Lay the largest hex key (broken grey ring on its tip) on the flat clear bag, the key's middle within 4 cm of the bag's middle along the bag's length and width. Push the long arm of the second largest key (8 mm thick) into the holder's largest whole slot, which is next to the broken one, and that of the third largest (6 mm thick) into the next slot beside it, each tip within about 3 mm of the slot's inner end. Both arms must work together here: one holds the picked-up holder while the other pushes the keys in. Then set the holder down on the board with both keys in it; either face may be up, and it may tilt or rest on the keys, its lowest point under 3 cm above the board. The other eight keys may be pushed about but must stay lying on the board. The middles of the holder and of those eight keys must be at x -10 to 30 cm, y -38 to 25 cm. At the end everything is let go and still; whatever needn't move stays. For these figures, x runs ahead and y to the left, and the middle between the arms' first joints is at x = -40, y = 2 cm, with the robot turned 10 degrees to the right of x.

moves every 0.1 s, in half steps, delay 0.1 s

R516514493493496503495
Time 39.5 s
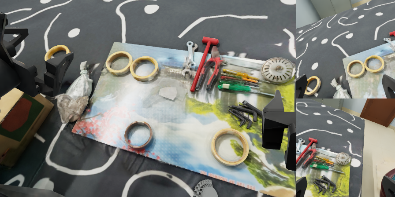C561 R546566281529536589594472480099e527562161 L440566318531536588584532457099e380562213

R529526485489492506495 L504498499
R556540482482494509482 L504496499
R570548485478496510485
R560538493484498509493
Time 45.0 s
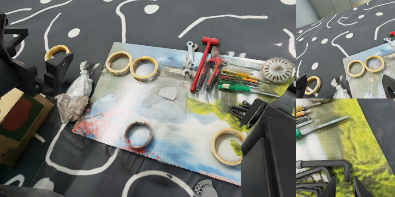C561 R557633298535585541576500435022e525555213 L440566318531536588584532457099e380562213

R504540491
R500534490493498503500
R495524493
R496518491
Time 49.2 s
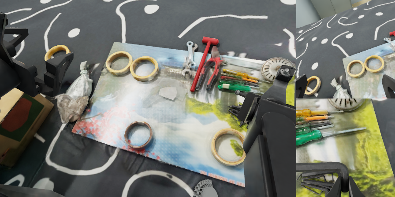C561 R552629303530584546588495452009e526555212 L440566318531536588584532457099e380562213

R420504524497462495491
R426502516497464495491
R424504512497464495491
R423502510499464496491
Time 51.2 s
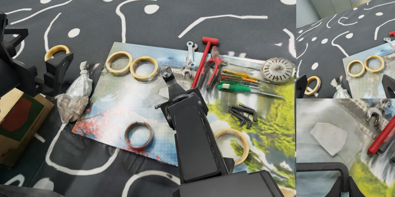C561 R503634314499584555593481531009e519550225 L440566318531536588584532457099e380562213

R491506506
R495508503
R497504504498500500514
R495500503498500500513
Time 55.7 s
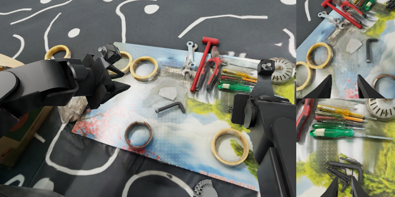C561 R547625304515583554597498476017e533555207 L470601316557571541539521410034e387556244

R517532483497508506500 L539554497490510512490
R522540482497510506500 L557566490485512513495
R518522491497508504500 L541534500491506506500
R508514500 L531538498492500511500
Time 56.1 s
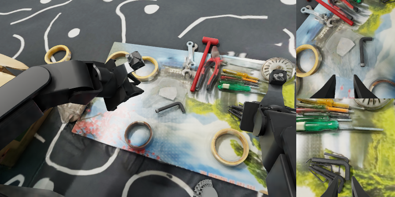C561 R551630300517584552596498472017e534555207 L478610315555577533532517407023e395555250

R503514505 L536554491493496517500
R498520502 L547560487490496519500
R494518499 L548534485492500509500
R492510499 L523532496497498507500
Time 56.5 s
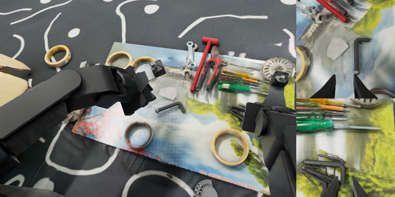C561 R553632301518584551596498470017e535554209 L486618313547583530532515407023e405555252

R496504501 L506538501498498510500
R495500503 L507540497497498507500
R495500503 L518530493497500504500
R495500503 L516522493497500504500
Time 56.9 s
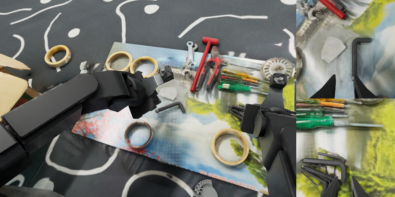C561 R552633300518584551595498470017e535554209 L487625314543585530534516407023e410554254

R495500503 L507516497
R495500503 L504514501
R497500504 L506514501
L506516501
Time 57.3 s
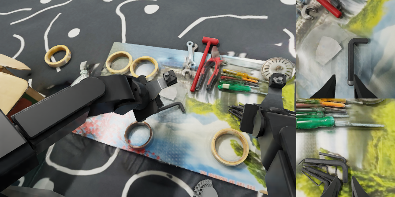C561 R552633301517584551595498470017e535554210 L488628313542586530534516407023e413553255

L504516499
L502512498
L502506498
L506500501
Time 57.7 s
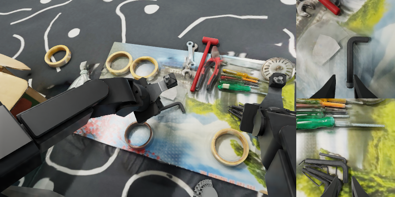C561 R552633301517584551595499470017e534554210 L488630313541586529534515407023e414553256

L508498501
L508498501
L508498500
L506500499
L506500501
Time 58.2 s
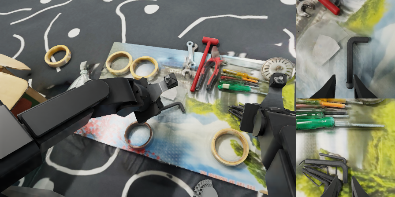C561 R552633301517584551595499470017e534553210 L488630313541586529534516407023e415553256

hold
hold
L504498499
L504498499
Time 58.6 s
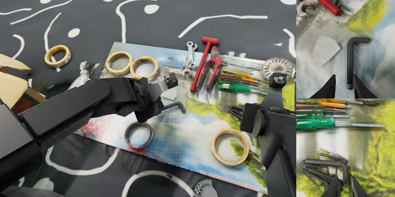C561 R552633301517584551595499470017e534553210 L488631313541586529534516407023e415552256

hold
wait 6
L504506501
L508512500
L511524496
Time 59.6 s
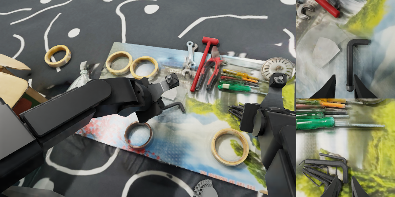C561 R552633301517584551595499470017e534553210 L489631313542586530534516407023e416552257

L511534496
L501536494495498503500
L493532493495498505500
L487526493
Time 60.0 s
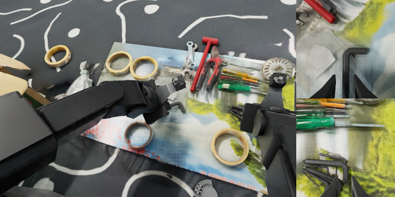C561 R552633301517584551595499470017e534553210 L493634313542585530534516407023e422550259

L489520494
L493512497498498502477
L496506499500498502477
L496504499500500500490
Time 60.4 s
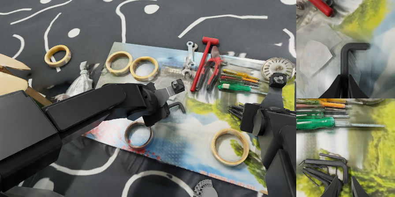C561 R552633301517584551595499470017e534553210 L492637313541586530534516407010e424549260

L496504497498500500491
L494504499498500502491
L494504499500500500491
L496494499
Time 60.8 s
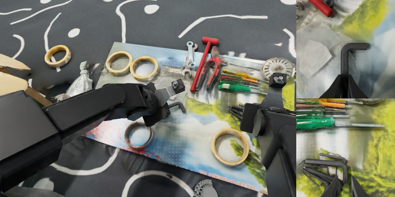C561 R552633301517584551595499470017e534553210 L492637313541586530534516407010e424549260

L496486499
L494476511500494498491
L480480519500486498491
L465490532500478498491
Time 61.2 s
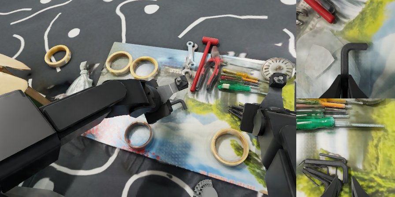C561 R552633301517584551595499470017e534553210 L493633314539587530535517408010e423549259

L462496542500474498491
L468506531498480498491
L475518516496486499491
L480520508496492501491
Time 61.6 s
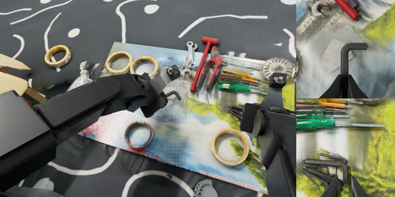C561 R552633301517584551595499470017e534553210 L489633319536586536546517413010e422550259

L487516506
L496508501498498500514
L496506497498498500514
L494506497498498500512
